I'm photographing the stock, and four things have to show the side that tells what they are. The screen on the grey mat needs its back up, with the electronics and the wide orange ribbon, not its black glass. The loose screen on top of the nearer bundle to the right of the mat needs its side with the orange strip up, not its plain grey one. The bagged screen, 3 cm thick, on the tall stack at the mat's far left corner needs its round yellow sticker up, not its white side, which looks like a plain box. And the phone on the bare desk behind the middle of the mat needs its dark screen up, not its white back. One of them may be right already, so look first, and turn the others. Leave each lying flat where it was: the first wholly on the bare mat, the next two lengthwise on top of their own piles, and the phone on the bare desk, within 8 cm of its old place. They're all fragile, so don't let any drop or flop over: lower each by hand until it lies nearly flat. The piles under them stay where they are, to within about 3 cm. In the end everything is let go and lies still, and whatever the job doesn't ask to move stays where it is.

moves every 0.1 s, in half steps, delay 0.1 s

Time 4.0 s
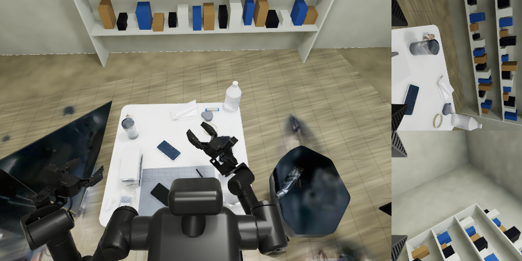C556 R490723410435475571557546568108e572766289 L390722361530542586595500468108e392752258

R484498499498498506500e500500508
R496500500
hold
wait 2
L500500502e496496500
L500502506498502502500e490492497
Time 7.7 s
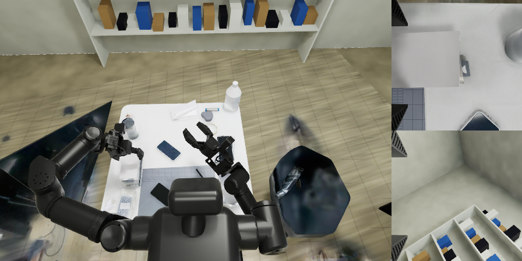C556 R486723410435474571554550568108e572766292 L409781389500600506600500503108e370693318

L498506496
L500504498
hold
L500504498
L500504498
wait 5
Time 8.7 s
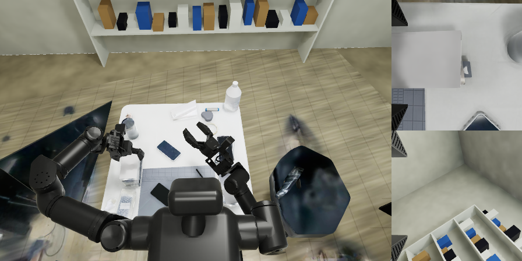C556 R486723410435474571554550568108e572766292 L409782389500600505600500503108e371693318

hold
L498506502
L496512504
L494514504500498500500
L496514504
L498508502
L498508502
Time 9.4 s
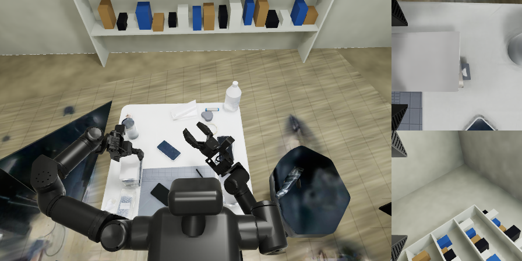C556 R486723410435474571554550568108e572766292 L408785389500600505600500504108e371694319

L496508504500498500500
L496510502
L496510502
L496510502500498500500
L498508502
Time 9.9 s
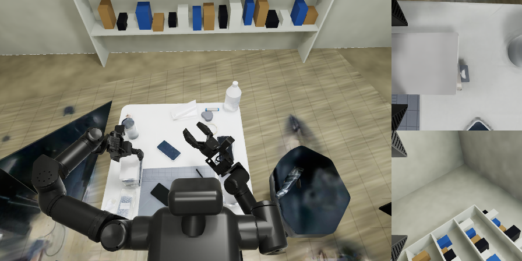C556 R486723410435474571554550568108e572766292 L407786390500600505600500506108e371694319

L498508500
L498508500
L498508500
L500508500
L500510498
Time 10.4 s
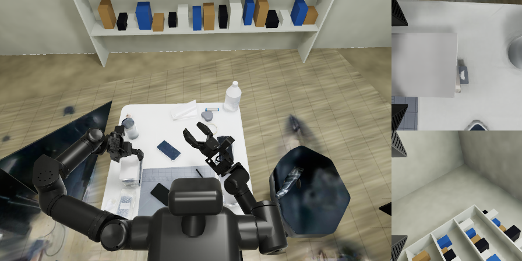C556 R486723410435474571554550568108e572766292 L407788390500600505600500506108e371695319

L500510498
L500510498
L500508498
L500506498
L500504500500500500460
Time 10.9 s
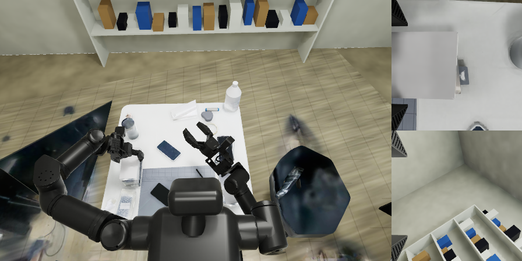C556 R486723410435474571554550568108e572766292 L407790390500600505600500506108e372695320

L500502500500500500460
L500502500500500500460
L500502498500500500460
L500502498500500500460
L500502498498500500460
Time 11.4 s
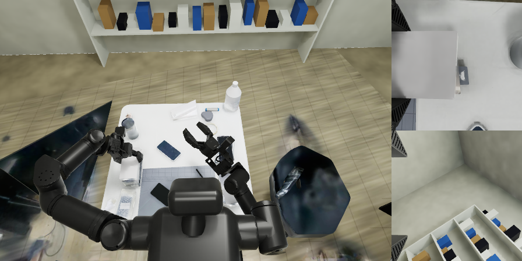C556 R486723410435474571554550568108e572766292 L407790390500600505600500507092e372695320

L498502498
hold
hold
hold
L502484500
L504466502
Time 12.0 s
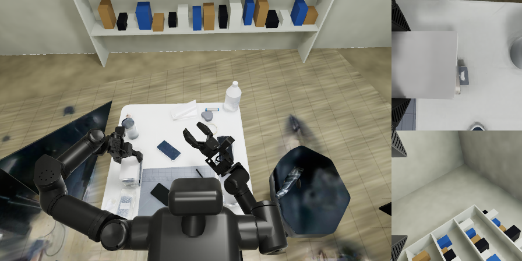C556 R486723410435474571554550568108e572766292 L407790390500600504600500507092e372695320

L521434519508496492490
L536412534515492485490
L552406543519488477490
L557412548522486475490
L563420548522486473490
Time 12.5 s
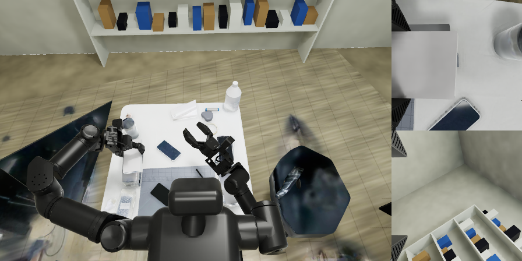C556 R486723410435474571554550568108e572766292 L416772397513598515598485514092e370693316

L569422550522486473490
L571426548524484473490
L573428548524484471490
L575432545522486471490
L575432545522486473490
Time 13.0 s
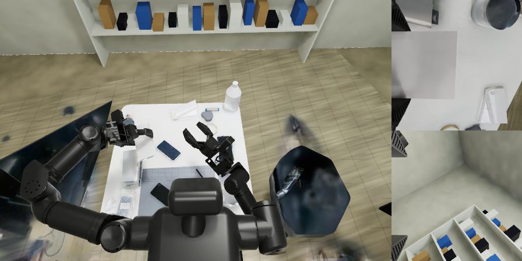C556 R486723410435474571554550568108e572766292 L433756408531589534589461522092e368692313

L578436541520486473490
L580436539520486473490
L582438537520488475490
L584438535520488475490
L584436531520488473490
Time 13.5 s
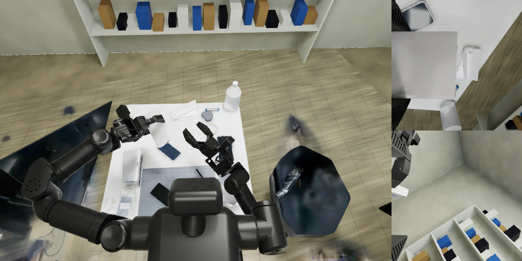C556 R486723410435474571554550568108e572766292 L454738421545570556572435524092e370692316

L587436527520488475490
L587434521517488477490
L589432515517490477490
L570444506513492483490
L552458499509496489490
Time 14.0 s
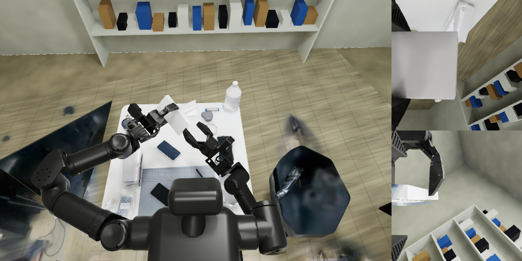C556 R486723410435474571554550568108e572766292 L473723426550551570555419520092e374692324

L526474500504498494490e509512515
L510488499e504514504
hold
L500494502
L500494502
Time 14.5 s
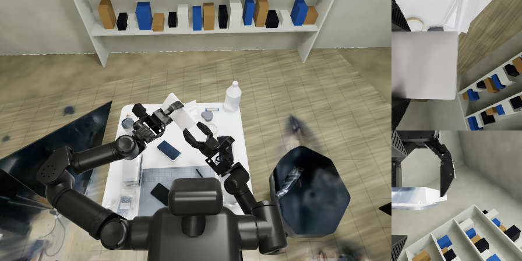C556 R486723410435474571554550568108e572766292 L477721426551549571553417519092e376693327

L500494502
L500496500
L500496500
L500494502
L500494502
L500494500
L500494500
L500494502
L500494502
L500494500
L500494500
L500494500
L500494500
L500494502
L500494502
L500494502
L500494500
L500494500
L500494502
L500494502
R500500500500500500460 L500492502
R500500500500500500460 L498488502
R500500500500500500460 L500488502
R500500500500500500460e514496507 L500490502
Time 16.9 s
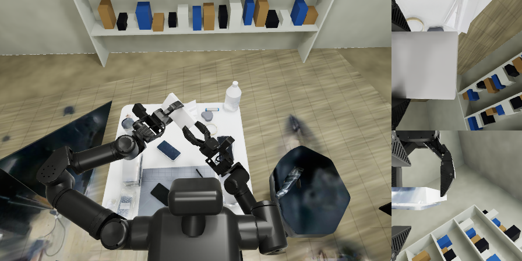C556 R486723410435474571554550568072e572766292 L477721426551549571553418519092e376693327

R500500500500500500460e514496507 L500492502
R498502500500500498460 L500492502
R498502500500500500460 L500492502
R498500500500500500465 L500492500
R496498498502498500469 L500492500
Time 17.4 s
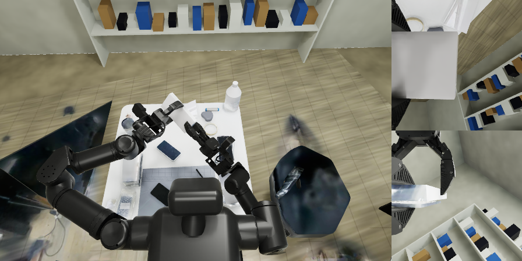C556 R487723410435474572554550567032e573765293 L477721426551549571553418519092e376693327

R498498498502498500469 L500492500
R496500498500498500469 L500492500
R496498496 L500494500
R498500498 L500494500
L500496502
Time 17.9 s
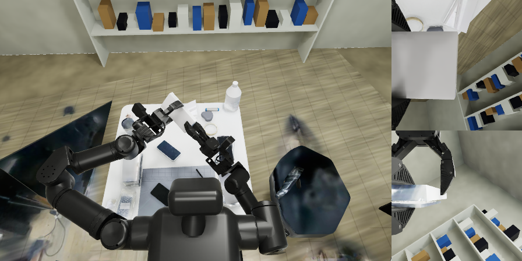C556 R487723410435474571554550568032e573765293 L477720426551549571553417519092e376693327

R496502498
R496502498
R496502498
R496502498
R498502498
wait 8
L500498500502500500517
L500498500502500500517
L500500500500500500515
L500504498498500500508
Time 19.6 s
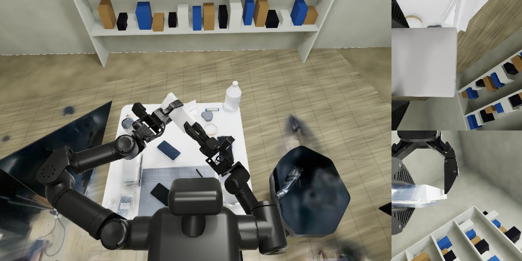C556 R486722410434474570553550569032e573765293 L477719426551548572553417518103e376693327

R504500502 L500506498
L500508496
L500508496
L502508496
L498506492
L497504490
L495502490
L497504490
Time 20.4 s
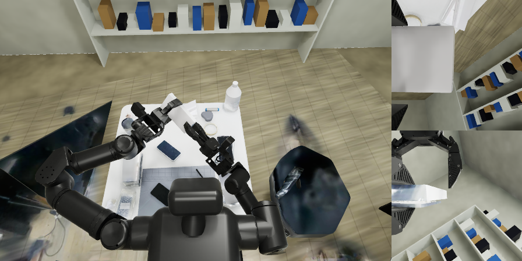C556 R486723410434474571554550568032e574765293 L476717426551547572553417518108e376693326

Re517494511 L497506490
Re521492513 L497508488
L497508488e494514494
R498496500 L497508490e496516494
R500496502 L499512490
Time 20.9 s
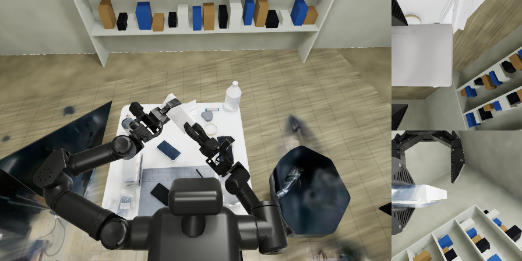C556 R486723410434474571554550568032e576764294 L475716425551547572553417517108e375693325

R500494502 L497512488
R500496500 L497512488
L497512490
Re512496507 L497510490
Re511494509 L497510490
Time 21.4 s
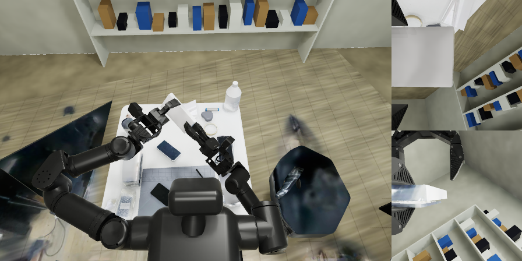C556 R486723410434474571554550568032e577764295 L474715424551547572552417518108e374694323

R498498500530512468490 L498512492
R500496500560524435490 L500512492e500514500
R498498498571526426490 L502512494e500516500
R496498498569526426490 L502516494
R496500500569526424490 L502516494
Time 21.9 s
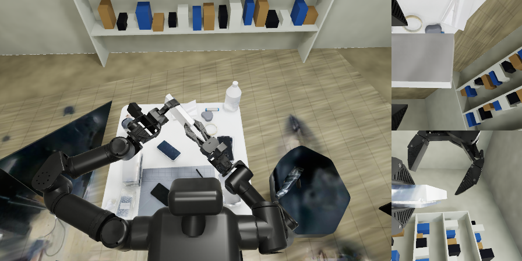C556 R487723410435474571575493566032e584760299 L474714423551547572552417517108e373696323

R498498500571526424490 L502516494
R498500500571528424490 L500516494
R498500500569528424490 L500512496
R498496500569526424490 L500508498
R498494500571526424490 L500508498
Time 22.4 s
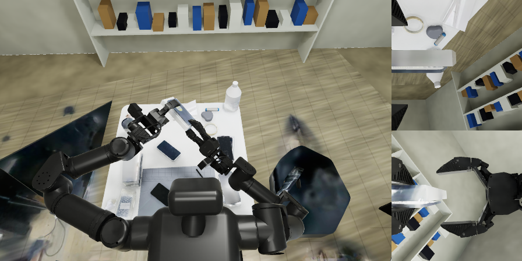C556 R487723410435474571546412510032e595752308 L474715423551548572553417518108e373696323

R498496500571528426490 L500508498
R498496498569528426490 L500508498
R498498498569528424490 L500506498
R500496500569528426490 L500506498e500514500
R500498502569528426490 L500504498e500514500
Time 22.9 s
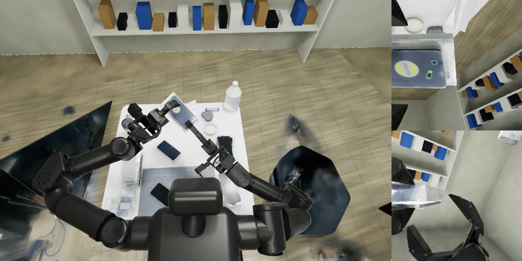C556 R486723409435474571475419447032e600745314 L474716423550548572553417518108e373697323

R502496502569528426490
R504494504541516456490
R502496504513504489490
hold
hold
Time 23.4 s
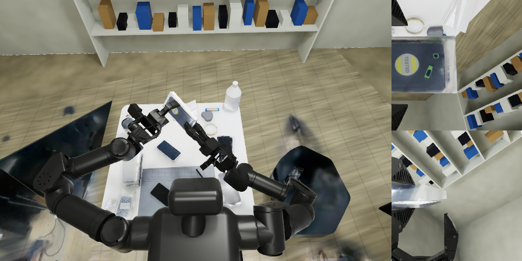C556 R487723410435474571446450432032e602741317 L474716422551548571553417519108e373698323

R500494498
R500494498
R500496498
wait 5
L502504504
L504506506
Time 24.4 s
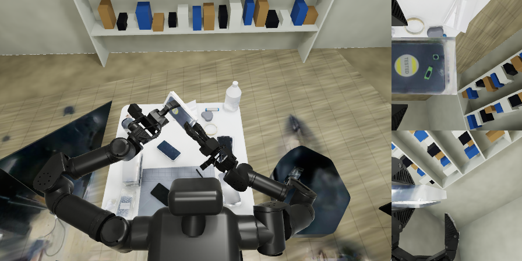C556 R487723410435473571446450432032e602741317 L474716422551548571553417519108e374698323

L504506508
L504506508
L504506506
L504508506
L502506506
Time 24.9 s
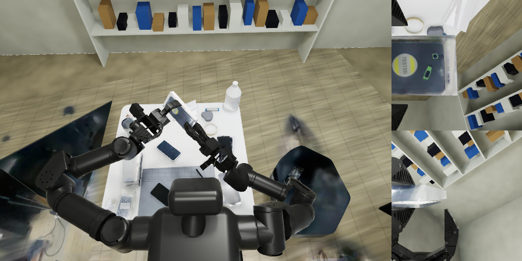C556 R487723410435473571446450432032e602741317 L475718424551548571553417518108e375698325

L502506506
L502506506
L502506506
L502506508
L502506508
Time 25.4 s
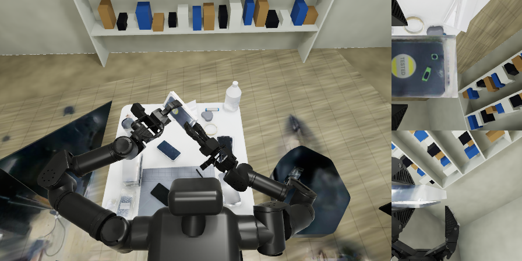C556 R487723410435473571446450432032e602741317 L476719425551548571553417518108e375699326

L502506506
L502506506e504512504
L502504506e504514504
L500504504500500500460
L500500502500500500460
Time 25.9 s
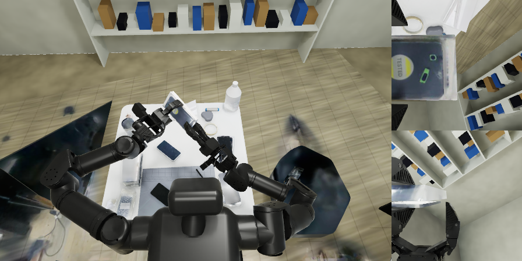C556 R487723410435473571446450432032e602741317 L477720426551548571553417518104e376700327

L500500500500500500460
L498502500500500500460
L498502500500500500460
L498502500500500500460
hold
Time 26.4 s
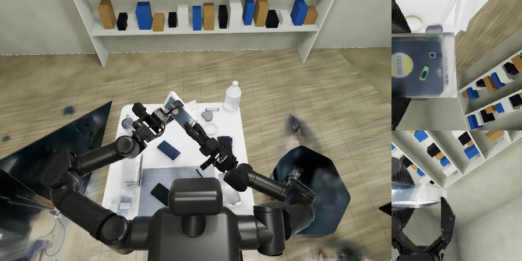C556 R487723410435474571446450432032e602741317 L477719426551548571553417518092e376701327

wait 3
R500500500500500500540
R500500500500500500540
R500500502498500500540
R500504502498500500540 L500496502
R500506502498500498540 L500496502
R500508502498500498532 L500496502
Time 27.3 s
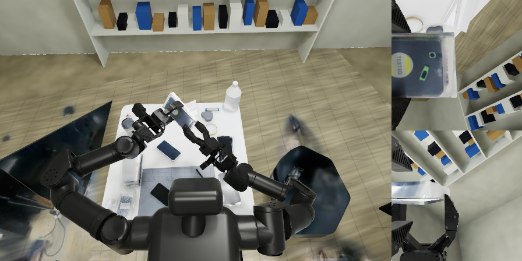C556 R486722409435473571447450432082e602741318 L477720426551549571553417518092e376701327

R500508502498500498519 L502496500
R502508504498502498507 L502496500
R502508504 L502496500
R502508502 L500496500
R502508502 L502496500
